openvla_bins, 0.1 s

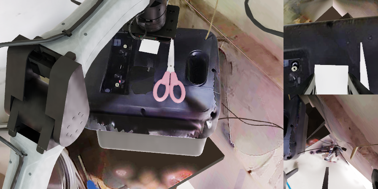R 278 -71 579, -2 10 100, 100 1 2, 98. L 22 -126 807, 4 23 97, 98 16 -8, 39. Camera 822, 1 -58 -82

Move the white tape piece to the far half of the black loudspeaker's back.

128 128 128 128 128 128 255 128 128 130 128 128 128 97
